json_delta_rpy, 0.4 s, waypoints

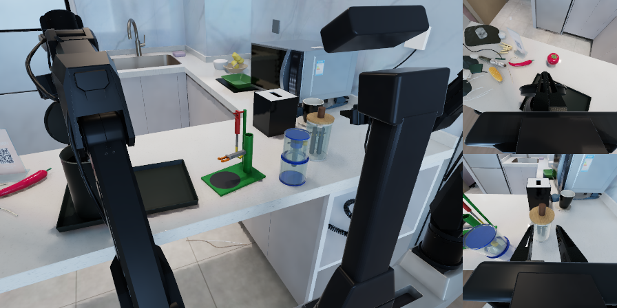R 351 -315 208, 97 0 -26, 0 -100 0, 41. L 528 431 301, 78 29 -55, 35 -94 0, 0. Camera -278 333 533, 80 -34 -49, -39 -92 0

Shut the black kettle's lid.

{"right": {"position": {"x": 0.2, "y": -0.1, "z": 0.0}, "rotation": {"roll": -0.1, "pitch": -0.1, "yaw": 0.1}, "grip": 0.41}, "left": {"position": {"x": 0.3, "y": 1.2, "z": -1.5}, "rotation": {"roll": -0.1, "pitch": 0.1, "yaw": 0.0}}}
